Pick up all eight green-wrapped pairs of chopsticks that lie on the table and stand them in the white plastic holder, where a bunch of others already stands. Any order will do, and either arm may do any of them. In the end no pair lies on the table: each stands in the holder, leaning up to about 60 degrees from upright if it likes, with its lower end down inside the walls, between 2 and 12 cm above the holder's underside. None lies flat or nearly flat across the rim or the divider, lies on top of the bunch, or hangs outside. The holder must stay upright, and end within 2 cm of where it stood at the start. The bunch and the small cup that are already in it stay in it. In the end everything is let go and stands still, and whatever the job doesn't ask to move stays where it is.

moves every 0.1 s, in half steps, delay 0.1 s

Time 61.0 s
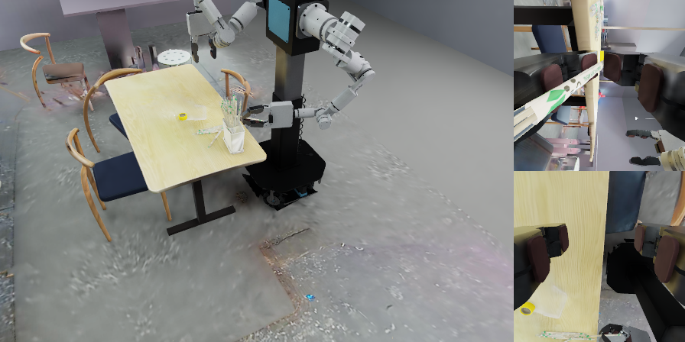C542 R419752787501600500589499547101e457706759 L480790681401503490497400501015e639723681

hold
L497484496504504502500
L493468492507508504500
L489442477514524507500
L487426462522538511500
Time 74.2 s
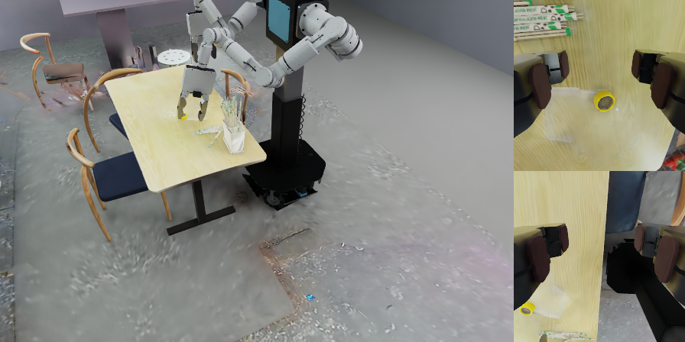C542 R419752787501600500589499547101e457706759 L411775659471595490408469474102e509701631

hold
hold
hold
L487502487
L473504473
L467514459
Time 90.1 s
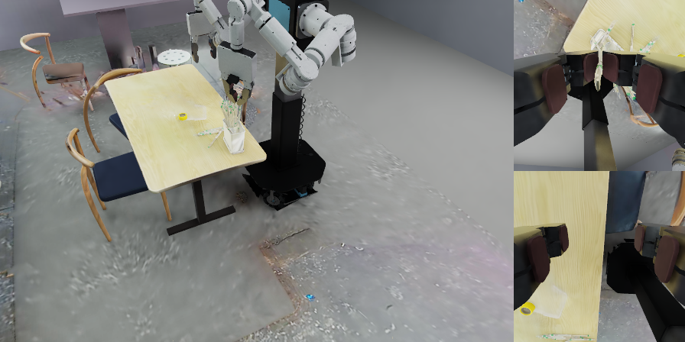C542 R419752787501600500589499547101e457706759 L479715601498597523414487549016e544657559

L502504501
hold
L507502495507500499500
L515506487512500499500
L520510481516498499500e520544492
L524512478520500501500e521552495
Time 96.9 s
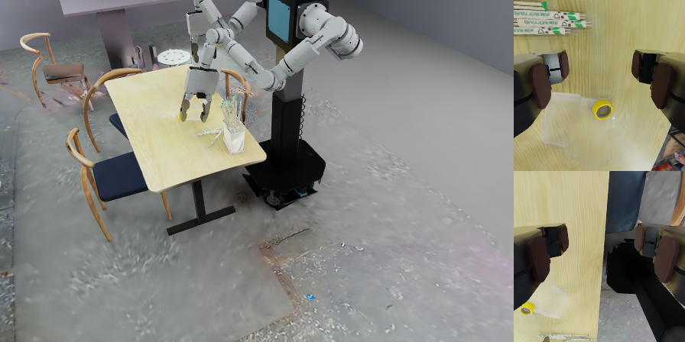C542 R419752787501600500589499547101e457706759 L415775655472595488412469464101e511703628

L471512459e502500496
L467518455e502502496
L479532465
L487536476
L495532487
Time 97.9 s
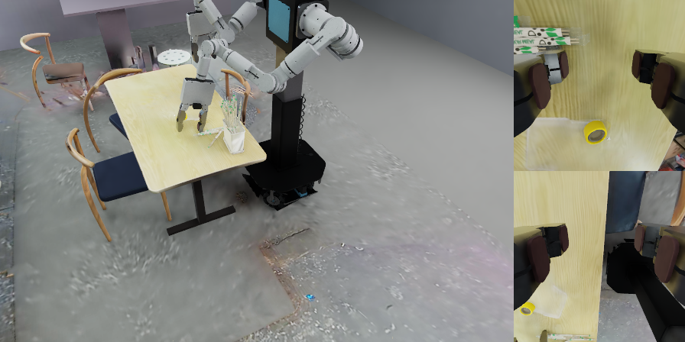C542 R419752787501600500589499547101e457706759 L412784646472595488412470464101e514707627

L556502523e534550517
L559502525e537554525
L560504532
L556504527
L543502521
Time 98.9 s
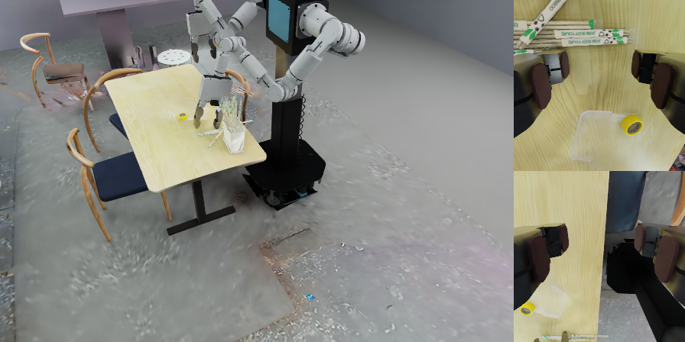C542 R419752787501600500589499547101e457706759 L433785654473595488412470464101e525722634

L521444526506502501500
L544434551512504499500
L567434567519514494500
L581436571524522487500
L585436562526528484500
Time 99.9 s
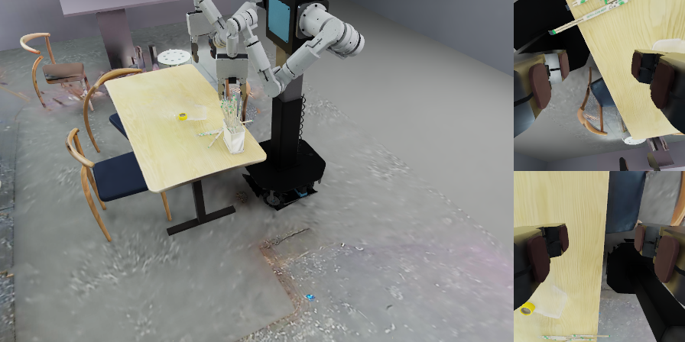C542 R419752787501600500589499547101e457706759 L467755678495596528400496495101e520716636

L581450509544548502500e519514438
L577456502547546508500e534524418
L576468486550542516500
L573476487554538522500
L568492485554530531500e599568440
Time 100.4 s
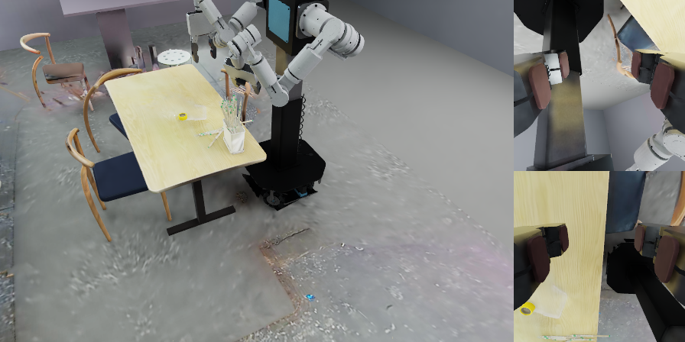C542 R419752787501600500589499547101e457706759 L490741680512573567411478540101e529722622

L563504482554522536500e621574446
L562528475550510543500
L554540477549502549500
L545560482541486552500
L535578484535476551500
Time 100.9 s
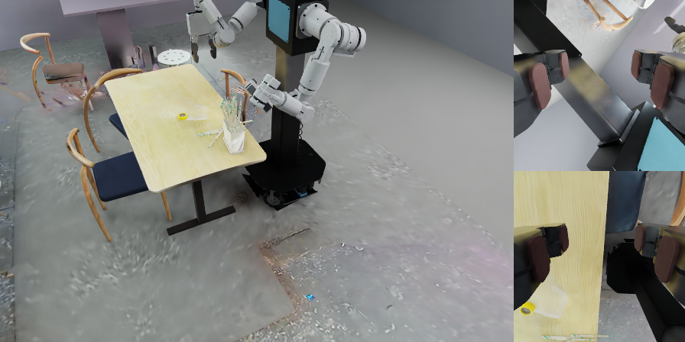C542 R419752787501600500589499547101e457706759 L505746675500538592439427530101e560740620

L522596491524464546500
L512606495517454537500
L503608504508446529500
L494606508504440520500
L485596513500436513500
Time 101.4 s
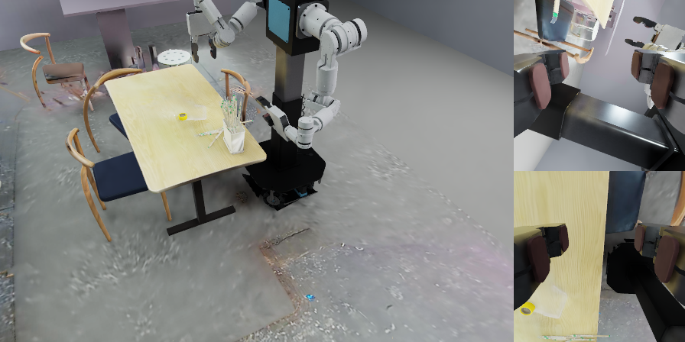C542 R419752787501600500589499547101e457706759 L507771673454515587470405501101e596746648

L478586514498432508500e581438670
L472566515496428507500e587412670
L472552515495428506500
L471530514492428507500
L475518519492430507500e642386550
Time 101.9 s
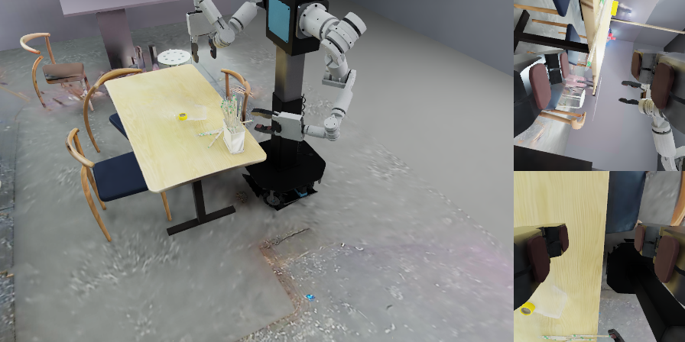C542 R419752787501600500589499547101e457706759 L498788674412511545484402493101e619730685

L475504519491440509500
L471494514489446508500
L469492505493464505500e512496499
L474498507499482502500e503510490
L486496502497492501500
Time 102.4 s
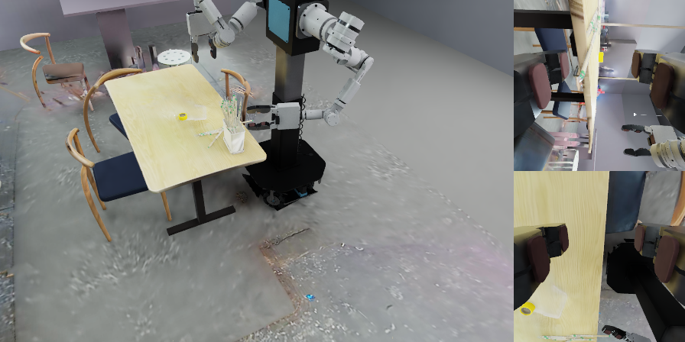C542 R419752787501600500589499547101e457706759 L489788675400504492496400500101e638714693

L496498504
hold
hold
L494508499500500500477
L489516499500500500477
L486520497500500500477e501530467
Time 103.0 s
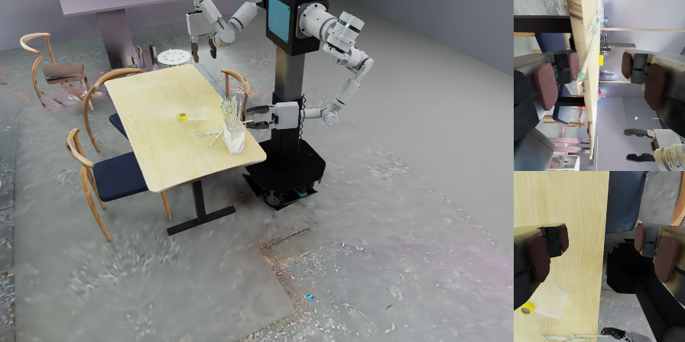C542 R419752787501600500589499547101e457706759 L487789675401504490496400501073e638715692

L484522496500500500481e503534457
L488518501502502501486
L489514499500500500482
L494508499500500500487
L498500499500500500494e516516463
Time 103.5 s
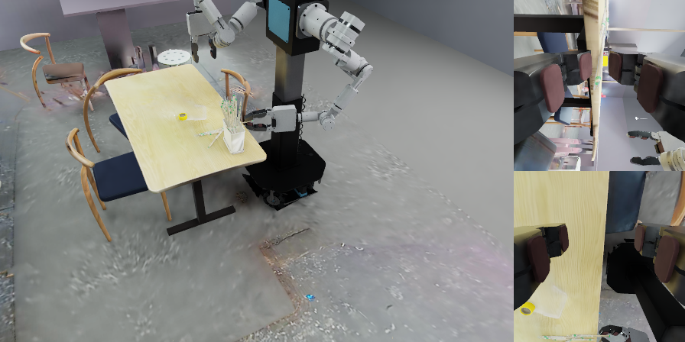C542 R419752787501600500589499547101e457706759 L484793675401504490496400500024e637721686

Le521516457
L501500507500502500495
L501502503500502500493
hold
hold
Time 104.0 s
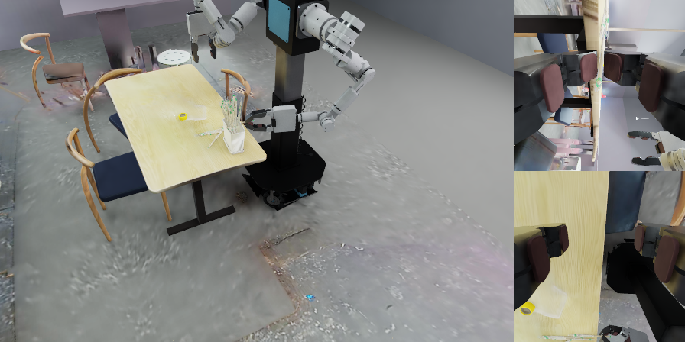C542 R419752787501600500589499547101e457706759 L484793674401504490496400501015e640723682

L499500502e506508483
L496496509e504506487
L495492515
L496484513
L496478513
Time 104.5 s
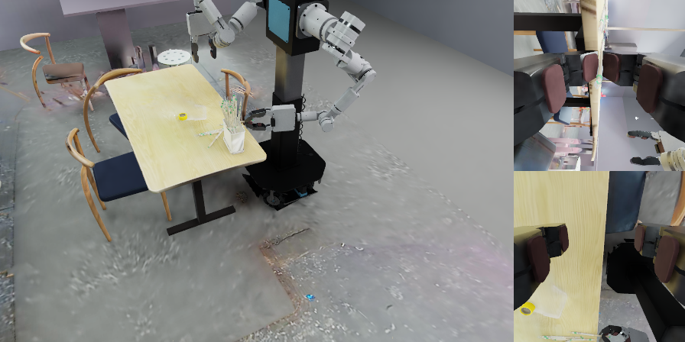C542 R419752787501600500589499547101e457706759 L483792676401504490496400500015e640723680

L497484510
L499494502
hold
hold
hold
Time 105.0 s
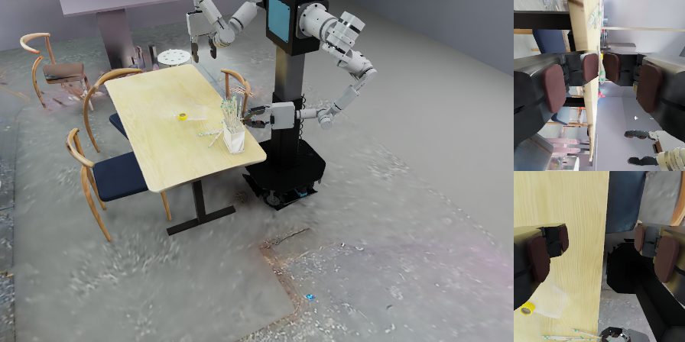C542 R419752787501600500589499547101e457706759 L482789677401503490497400500015e641722681

hold
hold
hold
hold
hold
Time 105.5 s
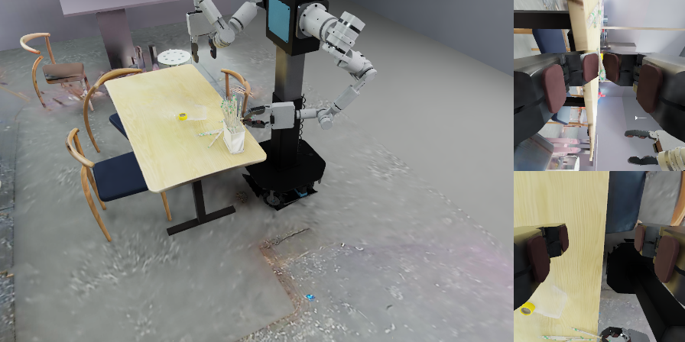C542 R419752787501600500589499547101e457706759 L482789677401503490497400501015e641722681

hold
L502488496498504504500
L504474491497510505500
L512466475492526507500
L518462460488540512500
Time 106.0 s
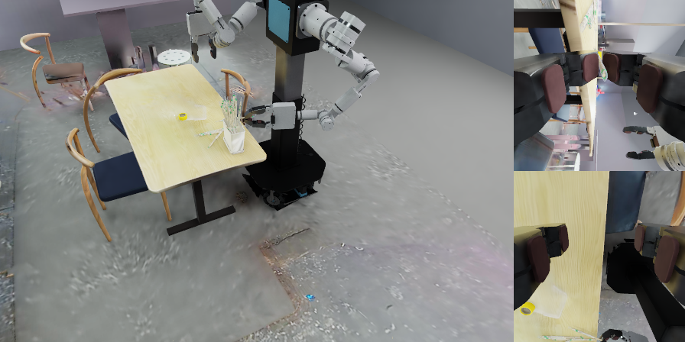C542 R419752787501600500589499547101e457706759 L484786676400501497499400503015e644723673

L518462446486546511500
L517466439487546505500
L517466435487546500500e504488285
L516466432488546496500e483470286
L513466428488546492500
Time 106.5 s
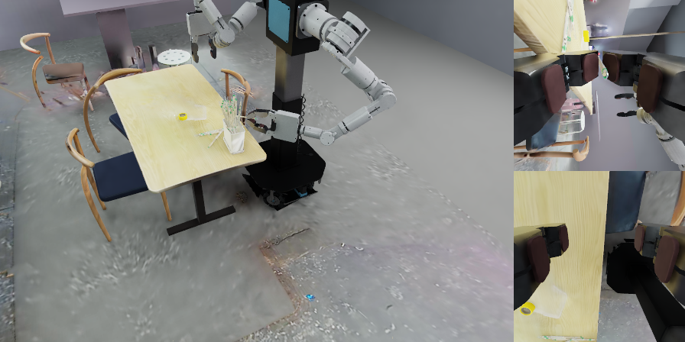C542 R419752787501600500589499547101e457706759 L488777661407498536505401509015e650724621

L510468429488546488500
L510466431489544486500
L510466431487544485500e414416344
L508462430487544485500e404416370
L504460428487542485500
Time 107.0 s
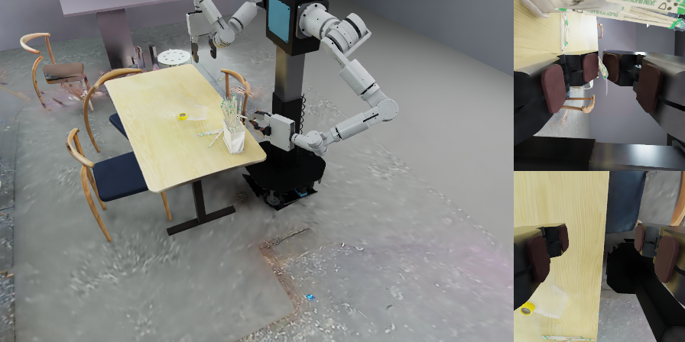C542 R419752787501600500589499547101e457706759 L491767644430513571498401516015e633707573

L501454429486542484500
L500450428485540486500
L499440430485540490500
L496434436487540491500
L493426438487538496500
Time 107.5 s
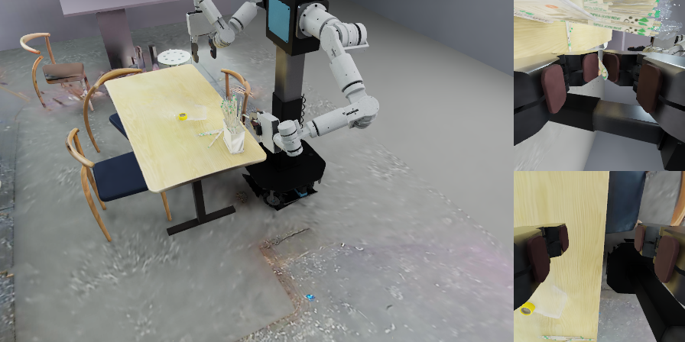C542 R419752787501600500589499547101e457706759 L495755626466530589491405529015e604692554

L493420441485538499500
L496414445483534503500
L496408449482532505500
L499406453479528507500
L498402459477524511500
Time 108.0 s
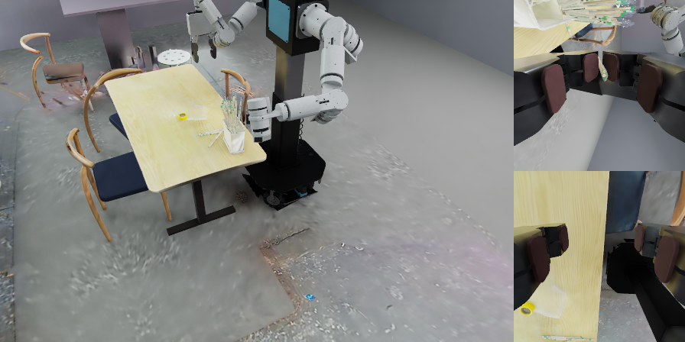C542 R419752787501600500589499547101e457706759 L497735612495544589502410545015e574682551

L502402461472514511500
L498402463468506511500
L496414467464494505500e519440489
L492424471462482497500e521450490
L489444477468472489500
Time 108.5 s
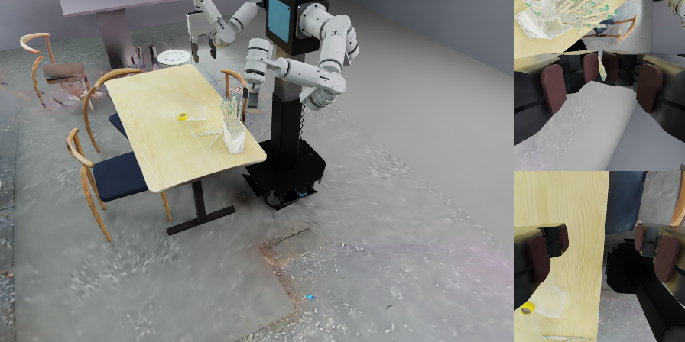C542 R419752787501600500589499547101e457706759 L496711602497568574507427568015e569665549

L487462482472466484500
L487480485477464480500
L486488488482462478500e479494505
L482496491485462477500e467510508
L481502497489462477500
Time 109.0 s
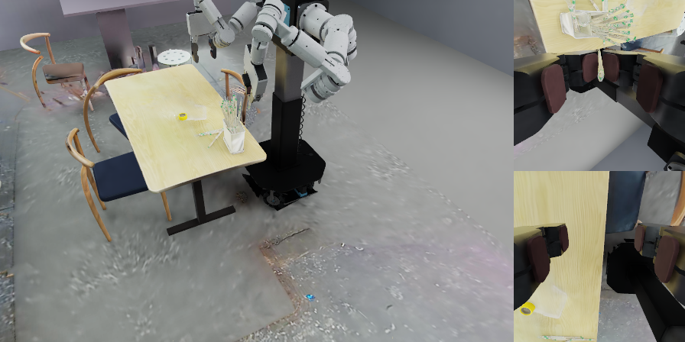C542 R419752787501600500589499547101e457706759 L492704597490584554469446578015e570656548

L484508496490462475500
L483510494488462474500e458504513
L482516496488462474500e446516518
L479518501492462476500
L484526501492464476500
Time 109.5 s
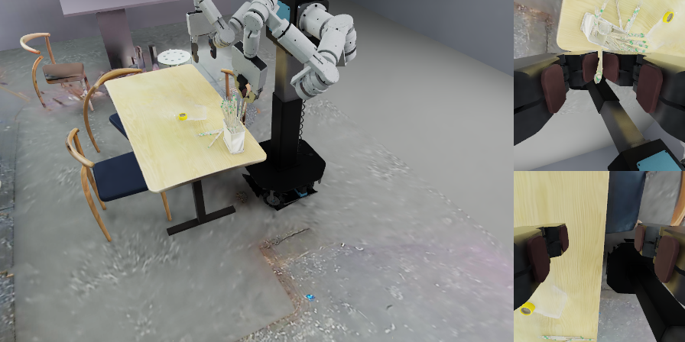C542 R419752787501600500589499547101e457706759 L488707596494590542431466563015e560656551

L484528501491466478500e450520520
L489528504495478484500e452536521
L490524511499490493500
L497514505500494496500
Le491510505
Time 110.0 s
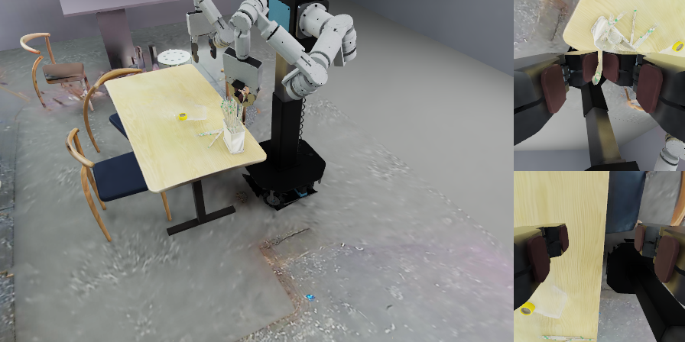C542 R419752787501600500589499547101e457706759 L485713597498593537414480547015e552660554

Le491508505
hold
hold
hold
L503508499502502496500
L505516498505502494500
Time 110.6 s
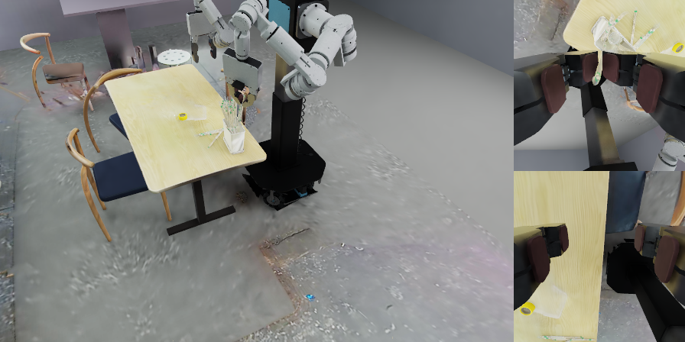C542 R419752787501600500589499547101e457706759 L485714596499593537414480547015e551662555

L503534508504500496500
L499550515e489558513
L498552517e486564515
L496548522
L497550521
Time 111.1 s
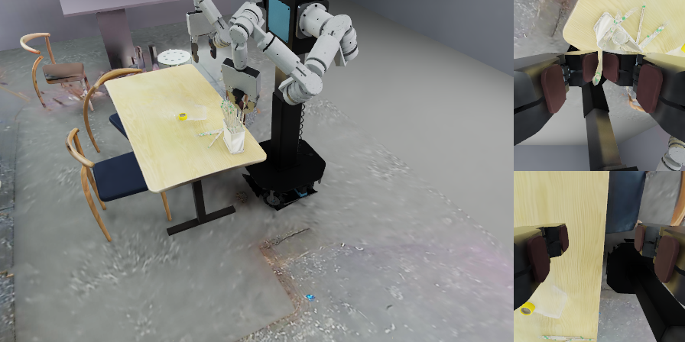C542 R419752787501600500589499547101e457706759 L485724599502592539414482547015e549671557

L497552519
L499554520
L498554521e500546513
L497548519e498542513
L497542519
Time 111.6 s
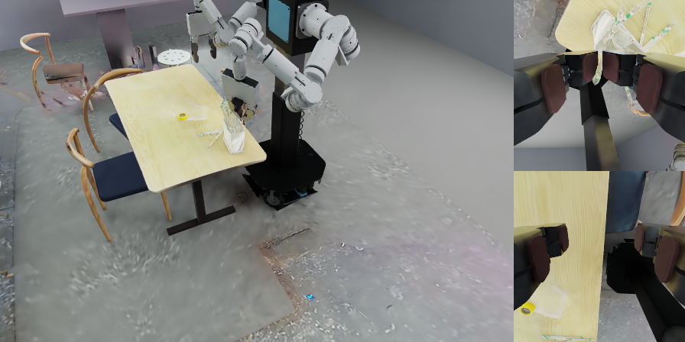C542 R419752787501600500589499547101e457706759 L484737604502592539414482547015e550681559

L500534513
L500528509
L499514506
L501504503
hold
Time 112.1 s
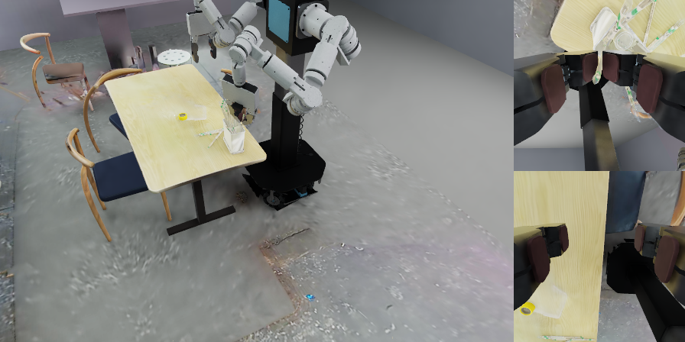C542 R419752787501600500589499547101e457706759 L484744606502592539413482547015e551686560

hold
L500500500503500499513
L500500500503500499513
L500500500500500500508
L500498500500500500510
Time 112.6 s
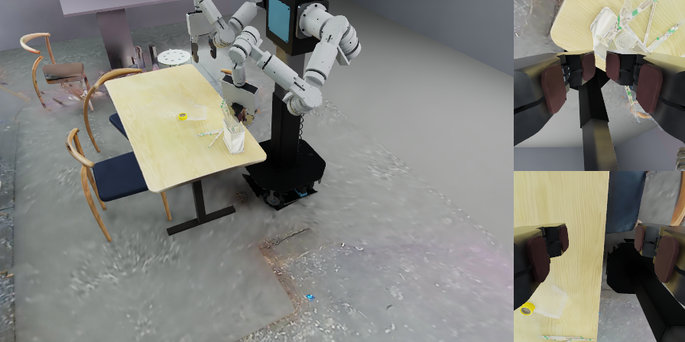C542 R419752787501600500589499547101e457706759 L484744606502592539413482546027e551685560

L501482494
L503466490500500500506
L502442483
L503426477
L479416483498492499520
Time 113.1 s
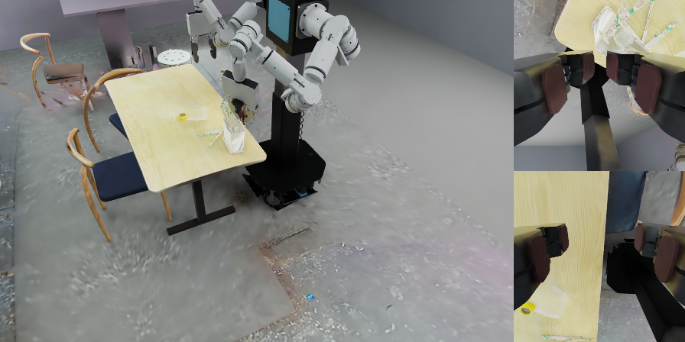C542 R419752787501600500589499547101e457706759 L485736604503592540414482547027e548680560

L458414490496484496524
L420432507493474492540
L395450519491466491540e405448560
L386464528489466495530e404458573
L382470535488466496515
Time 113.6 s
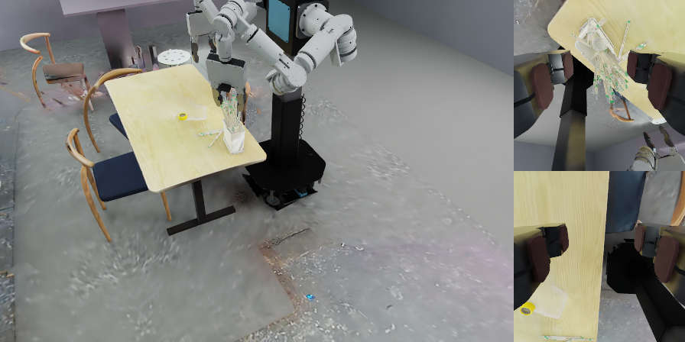C542 R419752787501600500589499547101e457706759 L467719604500594534404490526093e532665568

L385486539487466498505
L386496542486466497500
L396520549485466499500e425504601
L402536568486468502500
L421562561486468502500
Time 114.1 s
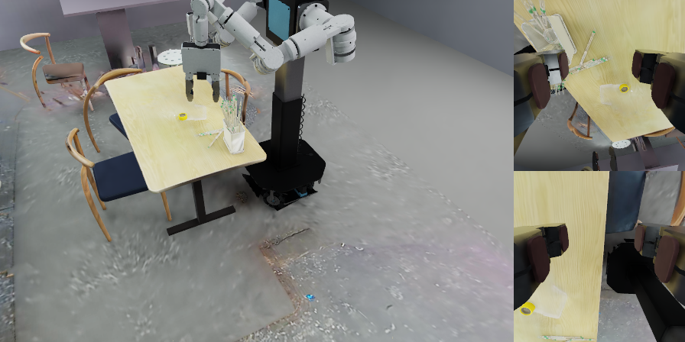C542 R419752787501600500589499547101e457706759 L436718614491598520401492493102e513660589

L435580564486468502500
L450596565486472502500e473572572
L458600566487476505500e481578571
L465606570488480505500
L468608565488482507500
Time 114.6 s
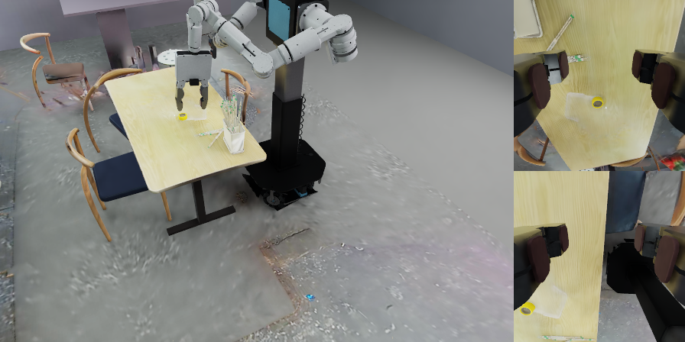C542 R419752787501600500589499547101e457706759 L420741629484599503407486467102e506674606

L470608565488486510500
L473608565488492510500
L476600557488498510500
L480588550488502510500
L489564532491502505500e513554551
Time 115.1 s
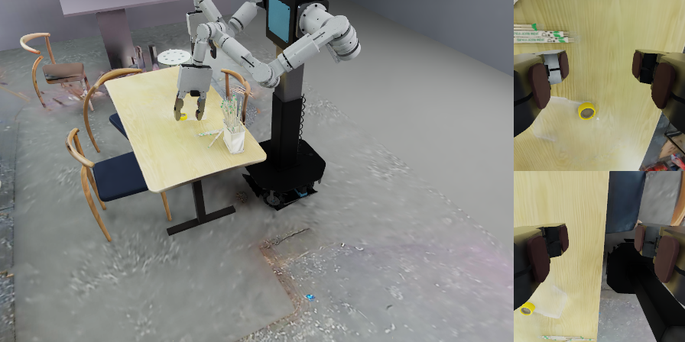C542 R419752787501600500589499547101e457706759 L411767645474596490413472461102e507691619

L496542518495502502500e513544546
L501522512
L503508504
hold
hold
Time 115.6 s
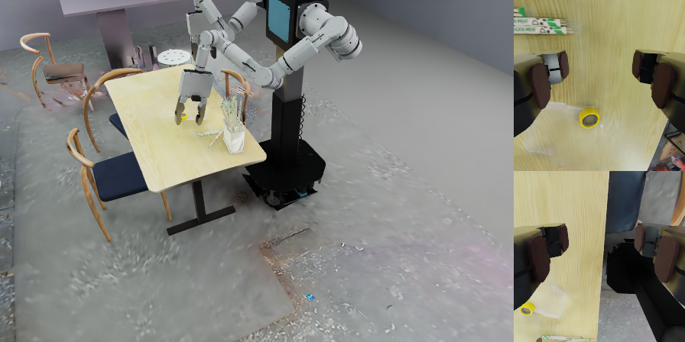C542 R419752787501600500589499547101e457706759 L410775648472595487413469462102e509698626

L488502488
L478504476
L469510464
L461514456
L470524461
L477530471
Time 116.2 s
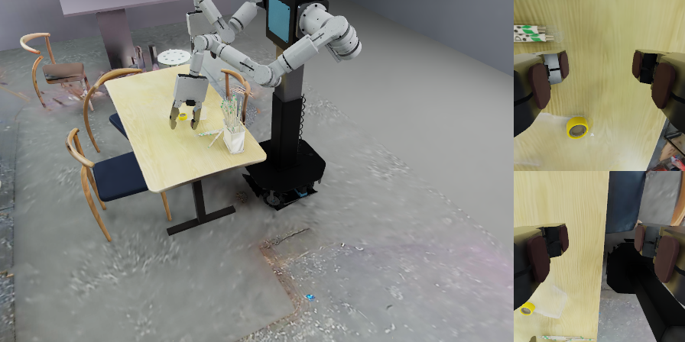C542 R419752787501600500589499547101e457706759 L403778641472595487413469462102e508695625

L490532484
L499530493
L507522499
L512512504
L522506509
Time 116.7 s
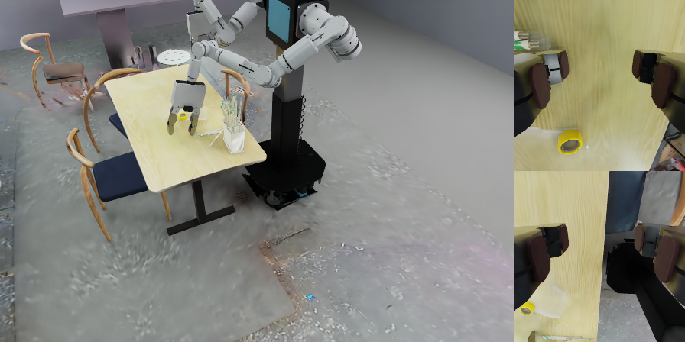C542 R419752787501600500589499547101e457706759 L401784638472595487413469462102e508695624

L535502515
L547504519
L553504524e530554506
L557504524e533558514
L557504528
